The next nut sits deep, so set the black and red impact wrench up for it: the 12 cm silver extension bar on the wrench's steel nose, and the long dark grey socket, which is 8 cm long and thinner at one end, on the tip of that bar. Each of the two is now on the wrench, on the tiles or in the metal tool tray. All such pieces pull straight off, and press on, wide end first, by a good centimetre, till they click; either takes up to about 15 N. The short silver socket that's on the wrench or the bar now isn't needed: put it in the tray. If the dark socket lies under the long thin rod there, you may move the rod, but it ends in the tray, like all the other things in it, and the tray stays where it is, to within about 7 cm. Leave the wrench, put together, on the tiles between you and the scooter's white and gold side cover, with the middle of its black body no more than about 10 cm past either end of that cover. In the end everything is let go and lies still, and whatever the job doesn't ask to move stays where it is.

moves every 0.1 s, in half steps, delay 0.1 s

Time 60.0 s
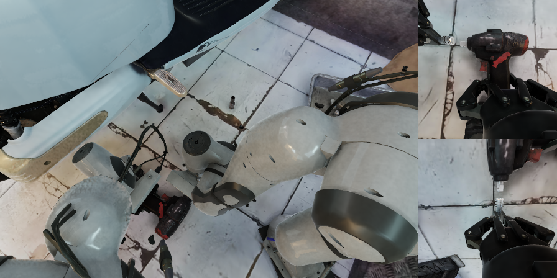C566 R493730313502600503419500558015e550574275 L449733289537590477447500415057e456582234

R496516494
R497512497
R500508500
R502504501
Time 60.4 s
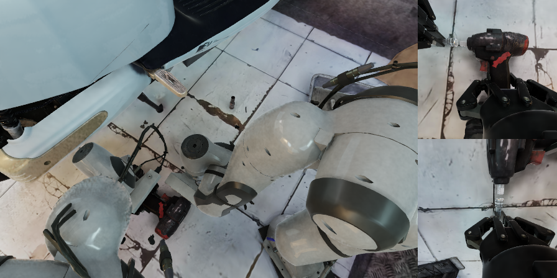C566 R492732312503600502419501559015e550575278 L449733289537590477447500415057e456582234

R504502501
R504502501
R504502501
R503502499
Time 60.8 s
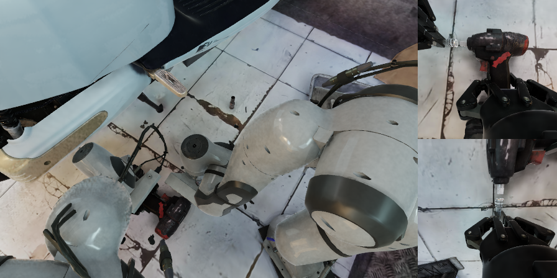C566 R492732312502600503418500558015e549575278 L449733289537590477447500415057e456582234

R503502497
R501502496
R503500497
hold
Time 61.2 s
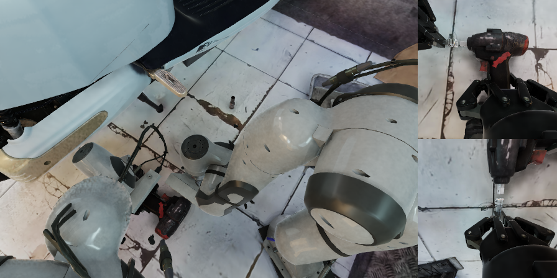C566 R492732312502600503418500557015e549575279 L449733289537590477447500415057e456582234

hold
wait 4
R494496498503498499490
R490494494
R486494488
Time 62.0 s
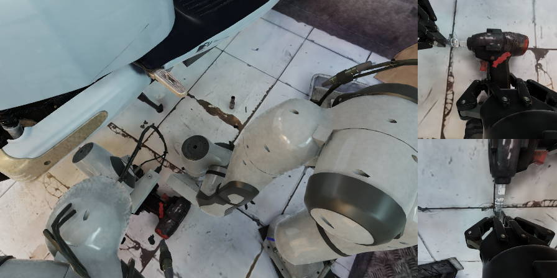C566 R492732312502600503418500557015e549575279 L449733289537590477447500415057e456582234

R483494484
R481494482
R480494481
R478496474 L502500505
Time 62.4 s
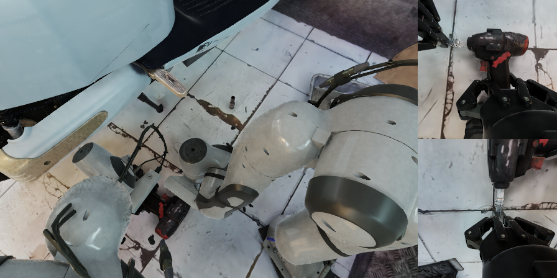C566 R490732310502600504418500557015e549575278 L449733289537590477447500415057e456582234

R478496469498498499490 L503500508502498501490
R474498464 L510500517503494503490
R470498458493498501490 L517500526505492504490
R461498446490498503490 L523500535507490505490
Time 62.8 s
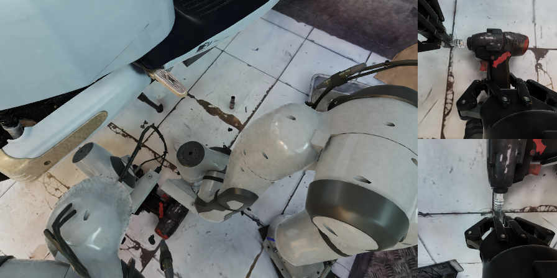C566 R488732308502600504418499557015e549575278 L449733289537590477447499415057e456582235

R453498434489496506490 L529500546509486506490
R457498440490494504490 L530500544509486506490
R459500442491494505490 L533498546509488504490
R500500500500500500490 L500500500500500500490
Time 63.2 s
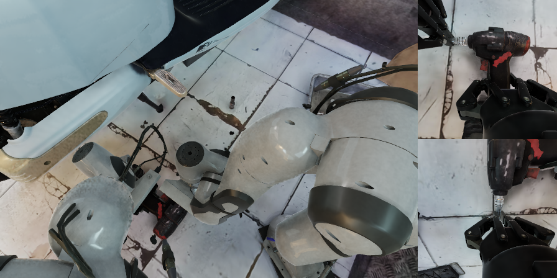C566 R487732305501600501419500559015e549575277 L448733289535591476447499415057e457582235

R500500500 L500500500
L495500491
L495500491
R503500503 L495500491
R504500506 L495500491
R504500506 L495500491
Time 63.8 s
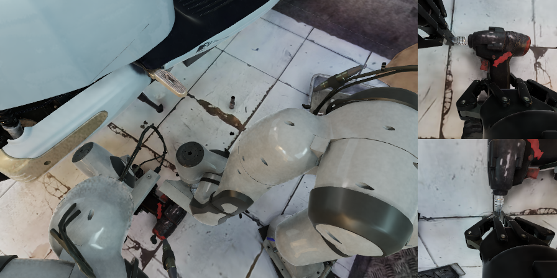C566 R487732305500600501419500559015e548575276 L448733289535591476447498415057e457583235

R504500506 L495500491
R504500506 L495500491
R504500506 L495500491
R507500505 L497500490
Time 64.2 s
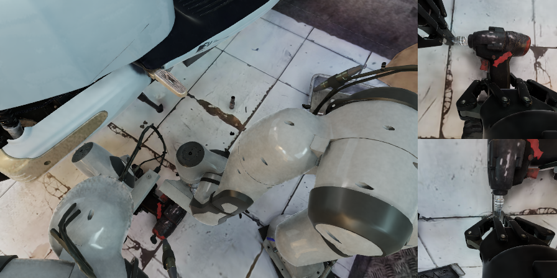C566 R487732305500600501419499559015e548575277 L448733289535591477447498415057e457583235

R507500505 L497500490
R507500503 L497500490
R507500503 L497500490
R507500503 L497500490
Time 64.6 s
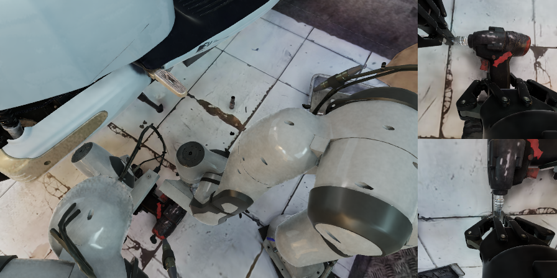C566 R487732306500600501419499559015e548575277 L448733289535591477448498415057e457583235

R507500503 L497500490
R507500503 L497500490
R507500503 L497500490
R507500503 L497500490
R504500501500500500530 L497500490
R500500500500500500530 L497500490
R500500500500500500529 L497500490
R495500496500498500519 L501500492
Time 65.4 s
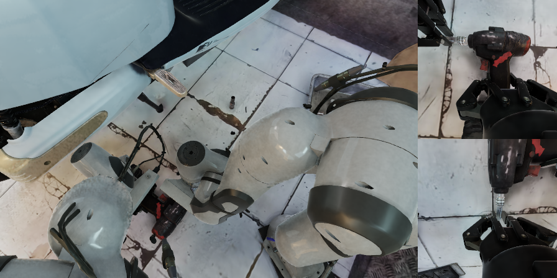C566 R488732306500600501419499559031e549575276 L447733289535591477448498415057e457582235

R497476497500498500510 L506500491
R498454499502498501500 L507500492
R513440520508494497500 L507500492
R527436539514488493500 L507500492
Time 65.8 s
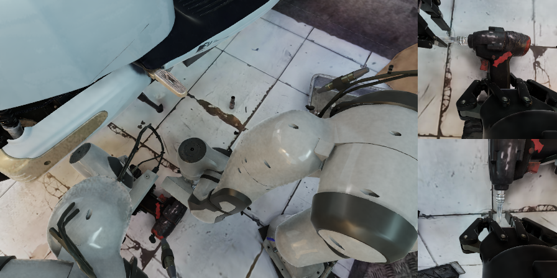C566 R488729308500600501419499559045e550574273 L447733289535591477448498414057e457582235

R537442547516486491500 L507500492
R547460555517486490500 L507500492
R554476565518486488500 L507500492
R558490571519484486500 L507500492
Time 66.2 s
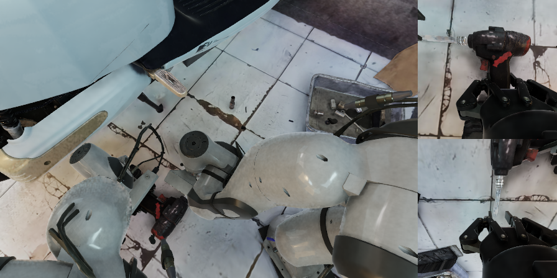C566 R493721316504599510415498553045e554573263 L447733289535591477448499414057e457582234

R541498549513488490500 L507500492
R534502548512488492500 L507500494
R530502553516486493500 L507500494
R533500567518484492500 L507500494
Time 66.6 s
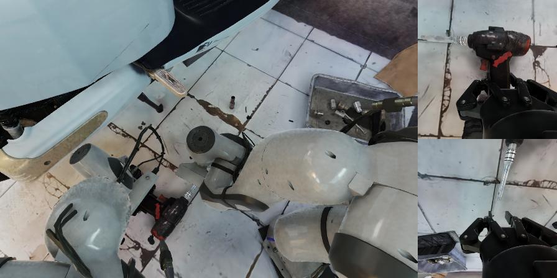C566 R502720327509598519412500547045e555573261 L446733288535591477448499415057e456582234

R520502547514490497500 L508500497
R517502550514490497500 L508500497
R512500556516488498500 L508500497
R515500569519486497500 L508500497
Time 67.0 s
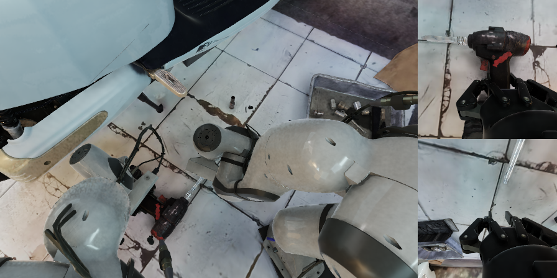C566 R509720337513595528408501540045e553573263 L447733288535591477447499415057e456582234

R501500552513490501500 L508500497
R492500557512490503500 L508500497
R485498563514488503500 L508500497
R486498576516486502500 L508500497
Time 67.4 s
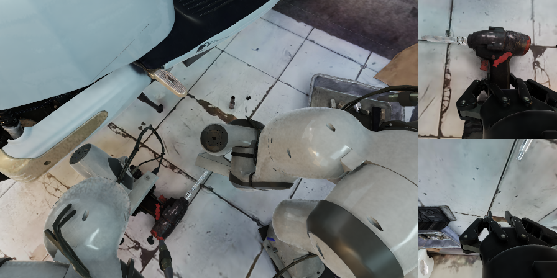C566 R516719347516591539406502534045e552573266 L447733288535591477447499415057e456582234

R478502556509490506500 L508500497
R476504559508490507500 L508500497
R475502568510488506500 L508500497
R480500582516486504500 L507500499
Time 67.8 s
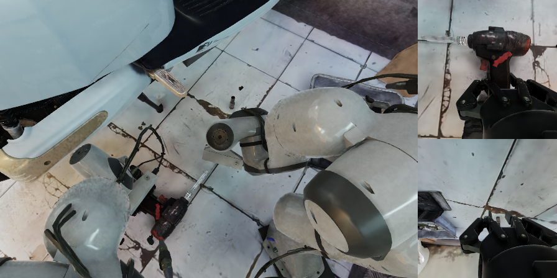C566 R519717357515586548404502527045e553573273 L447733288535591477447499415057e456582234

R474504560509492506500 L507500499
R474506565509492506500 L507500499
R476504570510488506500 L507500499
R482504583513486505500 L507500499
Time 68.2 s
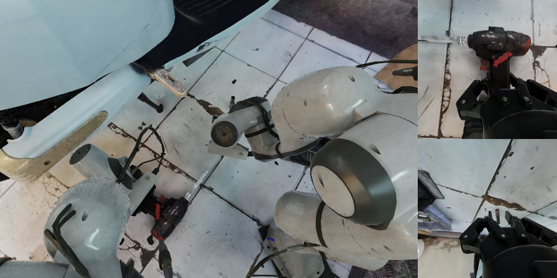C566 R521716368515581556402503521045e557574281 L447733288535591477447499415057e456582234

R480508561508490507500 L507500499
R476522555503494508500 L507500499
R472530547503496510500 L507500499
R471534546501496509500 L507500499
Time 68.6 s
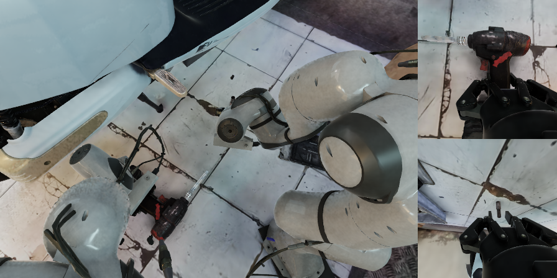C566 R524715378513577563401504516045e562576289 L447733288535591477447499415057e456582234

R470536542500496511500 L507500499
R467530528498498510500 L507500499
R466532521496498511500 L507500499
R464530516496500511500 L507500499
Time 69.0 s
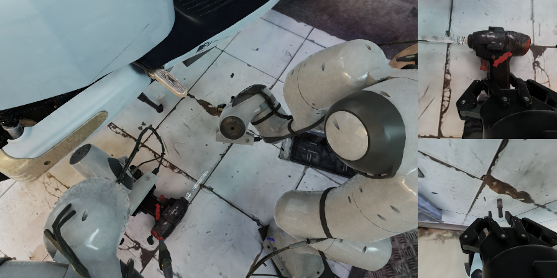C566 R525718384513575565401504514045e566578296 L447733288535591477447499415057e456582234

R464528514496500509500e512522546 L507500499
R465526512496500509500e511522543 L507500499
R465526512496500509500 L505500498
R463526511496500509500 L507500499
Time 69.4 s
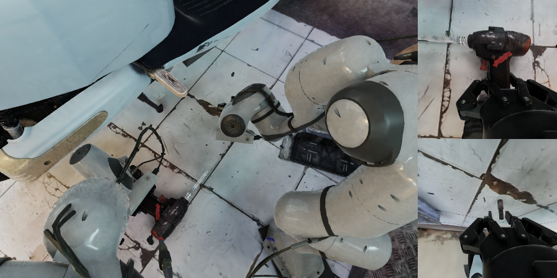C566 R526721387512575565401504514045e568580301 L447733288535591477447499415057e456582234

R466526510496500509500 L505500498
R463522507496500509500 L505500498
R464518503496500509500 L505500498
R463514500496500509500 L505500498
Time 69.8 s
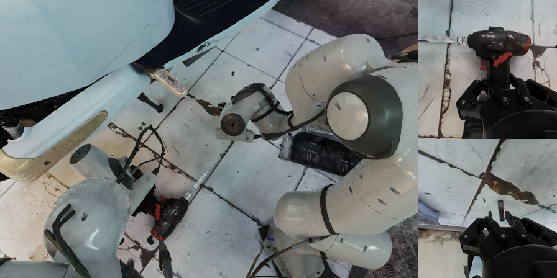C566 R526723388512575565401504514045e569582303 L447733288535591477447499415057e456582234

R464512498496500509500 L505500498
R464510498498500510500 L505500498
R465510497499498508500 L505500498
R469508496497498507500 L505500498
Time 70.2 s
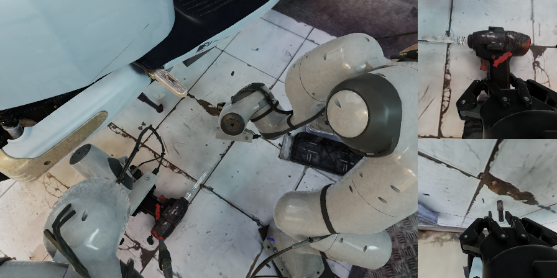C566 R525723389511576564401503514045e569583305 L447733288535591477447499415057e456582234

R477506497498500506500 L505500498
R487504499 L505500498
R494500500 L505500498
L505500498
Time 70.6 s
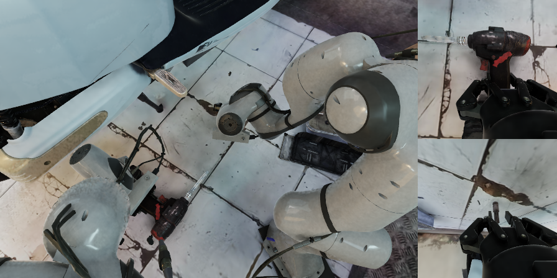C566 R521725389509576564401500514045e569584307 L447733288535591477447499415057e456582234

L505500498
R503496497 L505500498
R503498497 L505500498
R505498498 L505500498
R505498498 L505500498
R505498498 L505500498
R505498498 L505500498
R503498497 L505500498
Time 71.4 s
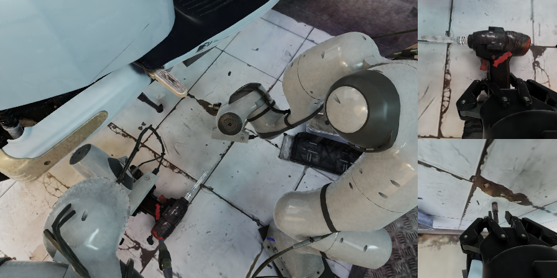C566 R521725389509577564401500514045e570584307 L447733288535591477447499415057e456582234

R503498497 L505500498
R503498497 L505500498
R503498497 L505500498
R506514511 L505500498
R509528525 L505500498
R510544539 L505500498
R508558551 L505500498
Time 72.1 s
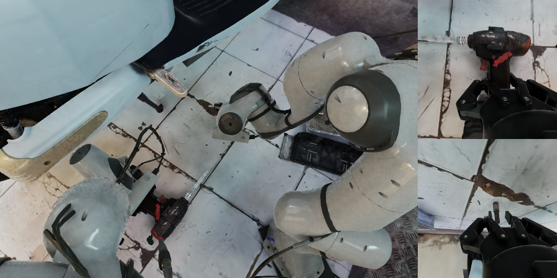C566 R522725389510576564401500515045e570585308 L447733288535591477447499415057e456582234

R501564550 L505500498
R497562546 L505500498
R491552537 L505500498
R490540530 L505500498
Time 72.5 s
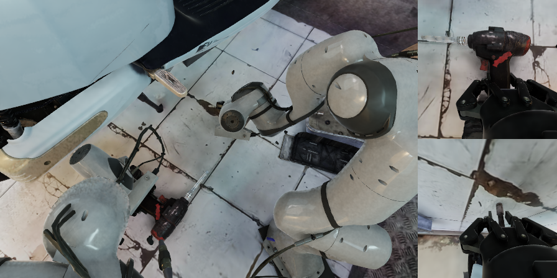C566 R524731394510576564401500516045e573589314 L447733288535591477447499415057e456582234

R488530523 L505500498
R491522518 L505500498
R492518514501494496500 L505500498
R494516515501494496500 L505500498
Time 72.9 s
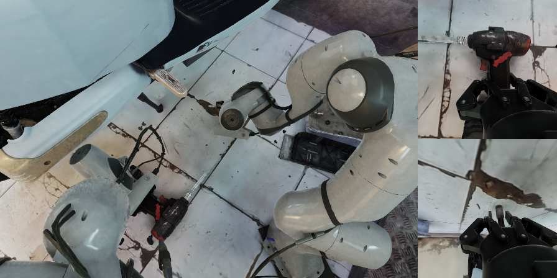C566 R524733396509577563401499516045e575592317 L447733288535591477447499415057e456582234

R494514515501494496500 L505500498
R495514513 L505500498
R496514511501496498460 L505500498
R495512507499498497460 L505500498
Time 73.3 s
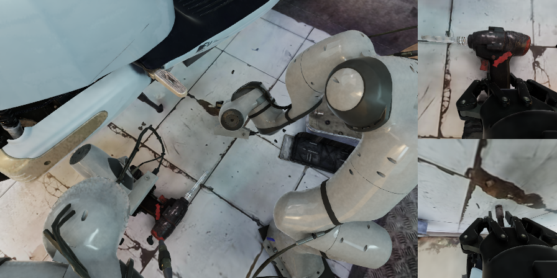C566 R523734397509577564401499515044e575592318 L447733288535591477447499415057e456582234

R498508506498500499460 L504500500
R499504502500500500469 L504500500
R500500500500500500477 L504500500
R501500496500500500477 L504500500
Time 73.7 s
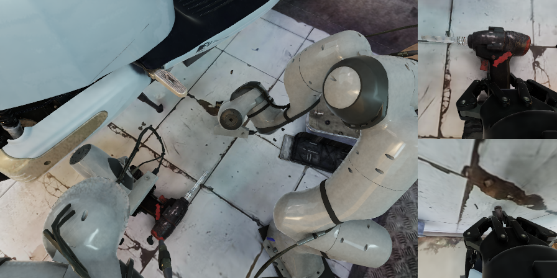C566 R523735398509576564401500514023e574594319 L447733288535591477447499415057e456582234

R501500496500500500477 L504500500
L504500500
L504500500
L504500500
L504500500
R501488496 L504500500
R501476496 L504500500
R501448496 L504500500
R501420496 L504500500
R503422497 L504500500
R506432496 L504500500
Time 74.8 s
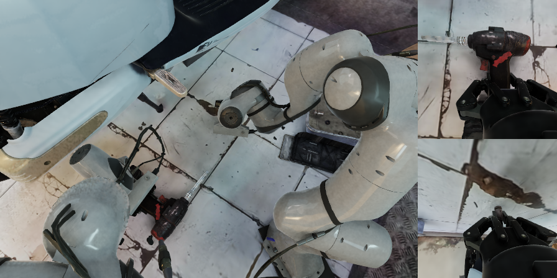C566 R522732398508577563401500513023e574592318 L447733288535591477447499415057e456582234

R508454490 L504500500
R507470488 L504500500
R507478488 L504500500
R504480491 L504500500
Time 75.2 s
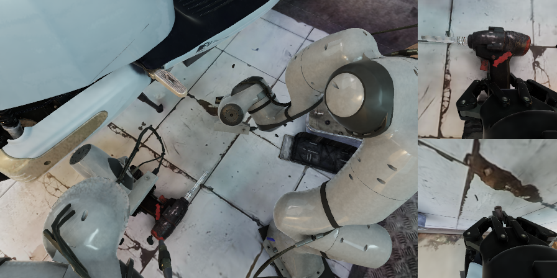C566 R522727398509576564401500513023e573589314 L447733288535591477447499415057e456582234

R505480493 L504500500
R503482497 L504500500
R503488497 L504500500
R501494498 L504500500
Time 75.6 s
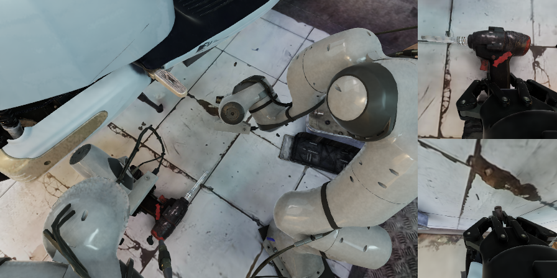C566 R523725398509577564401500514023e573587312 L447733288535591477447499415057e456582234

L504500500
R497504501 L504500500
R499504502 L504500500
R499504504 L504500500
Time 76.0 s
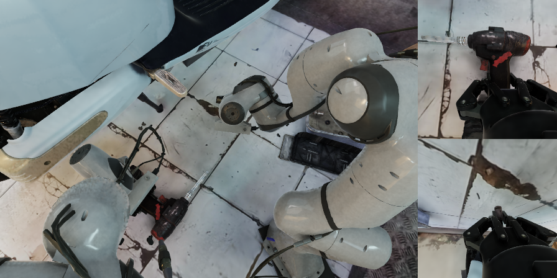C566 R523724397509576564401500514023e572586310 L447733288535591477447499415057e456582234

R499504504 L504500500
R499504504 L504500500
R499504504 L504500500
R499504504 L504500500
R497504503 L504500500
R496504490491502505490 L504500500
R492506477484504507490 L504500500
R487504458471508512490 L504500500
R485500442464510516490 L504500500
R484494433461510517490 L504500500
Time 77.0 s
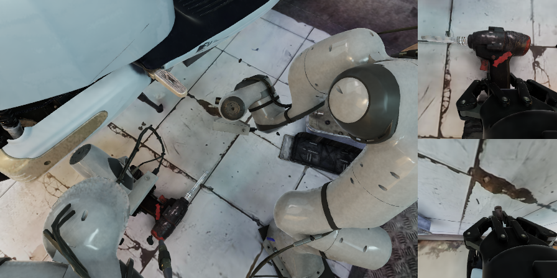C566 R521726393507583555402497517023e573586310 L447733288535591477447499415057e456582234

R487490426459510516490 L504500500
R490488418459510516490 L504500500
R492490413457510515490 L504500500
R495492410457510515490 L504500500
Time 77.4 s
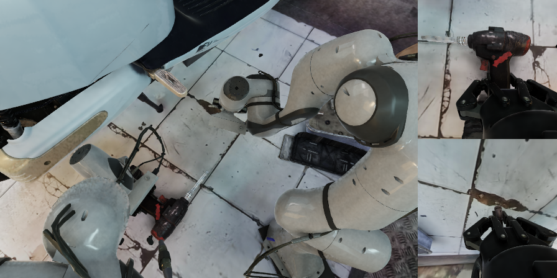C566 R517726384500594533404491525023e575585308 L447733288535591477447499415057e456582234

R496494408457510515490 L504500500
R496496408457510515490 L504500500
R497500406456510513490e545500484 L504500500
R491504406454510514490e556512499 L504500500
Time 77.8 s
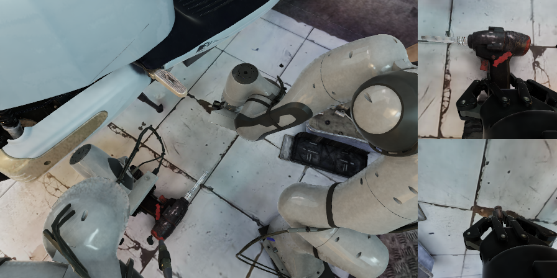C566 R515724372491599512407488534023e580583304 L447733288535591477447499415057e456582234

R484506405450510517490 L504500500
R477504407449510520490 L504500500
R475502408448510522490 L504500500
R471500406447510524490 L504500500
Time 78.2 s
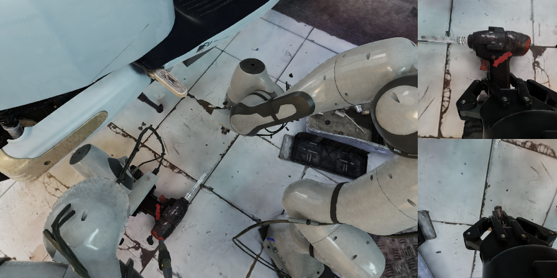C566 R514724360484598491410489542023e587585303 L447733288535591477447499415057e456582234

R468498407445512523490 L504500500
R468494409445512523490 L504500500
R467490411445512523490 L504500500
R466488413447510524490e567564531 L504500500
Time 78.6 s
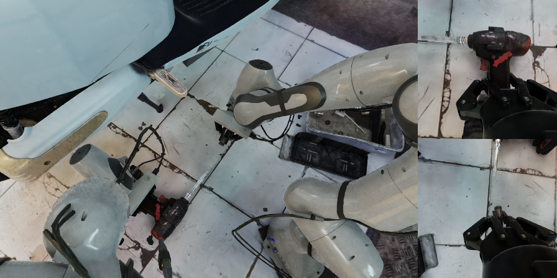C566 R512725347473591469414491551023e598591307 L447733288535591477447499415057e456582234

R468488414446510526490e563566532 L504500500
R472494413445510523490 L504500500
R474498414445510523490 L504500500
R479516429456508519490 L504500500
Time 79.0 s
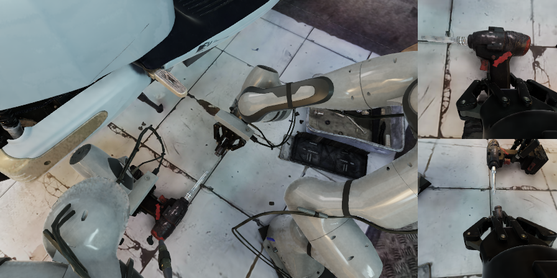C566 R508725336460577451419495558023e607599311 L447733288535591477447499415057e456582234

R480528447466504514490 L504500500
R482534458475500509490 L504500500
R483532467481498505490 L504500500
R484526474484498502490 L504500500
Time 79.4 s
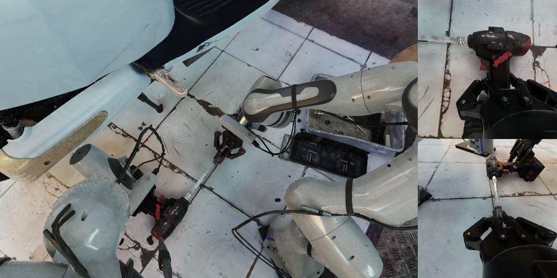C566 R506728329451566443422497562023e612608315 L447733288535591477447499415057e456582234

R487524480489496500490 L504500500
R488522482493496497490 L504500500
R488522482494496498490 L504500500
R489522480497496497490 L504500500
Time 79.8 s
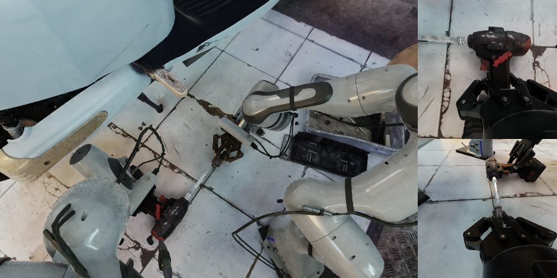C566 R505731327450563440422498563023e613612318 L447733288535591477447499415057e456582234

R489522480497496497490e478506521 L504500500
R491520479497496497490 L504500500
R493516480497494497490 L504500500
R494510483497496497490 L504500500
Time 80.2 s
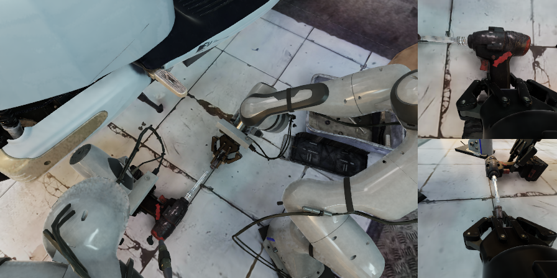C566 R504733326450563440422498563023e612613319 L447733288535591477447499415057e456582234

R496508483497496497490 L504500500
R497506486497496497490 L504500500
R498506484495496496490 L504500500
R497506486497496497490 L504500500
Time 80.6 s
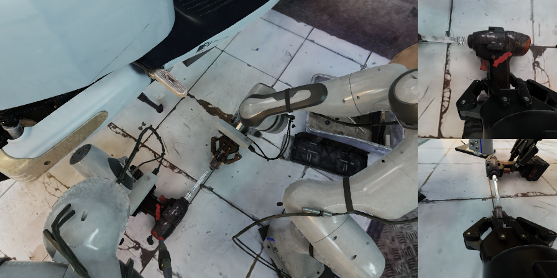C566 R503734326451563440422498562023e611613320 L447733288535591477447499415057e456582234

R500504489 L504500500
R500500496 L504500500
L504500500
L504500500
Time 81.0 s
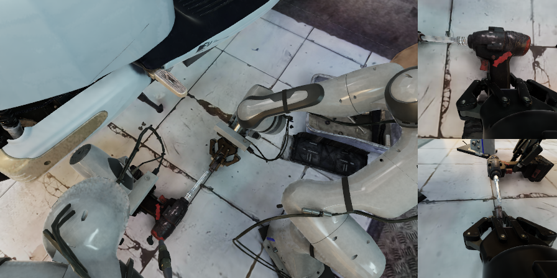C566 R503735324452563439421499561023e610613321 L447733288535591477447499415057e456582234

R504498501 L504500500
R504498501 L504500500
R504498501 L504500500
L504500500
L504500500
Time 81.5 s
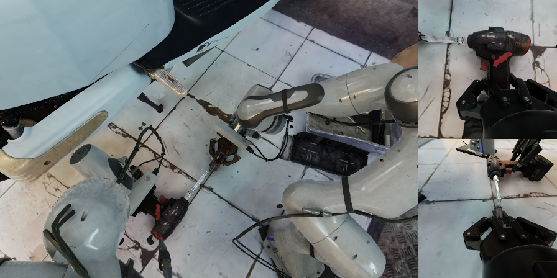C566 R503735324452563439421499561023e610613321 L447733288535591477447499415057e456582234

L504500500
L504500500
R498494499 L504500500
R496490500 L504500500
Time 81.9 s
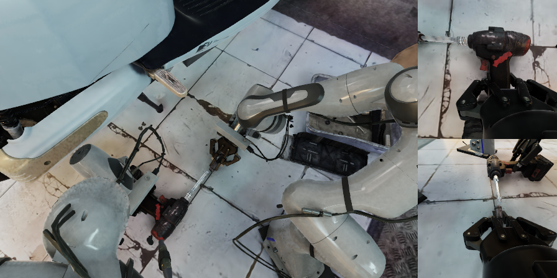C566 R503735324452563439421500561023e610613321 L447733288535591477447499415057e456582234

R490486498 L504500500
R486482497 L504500500
R488484497 L504500500
R493488497 L504500500
R497492497 L504500500
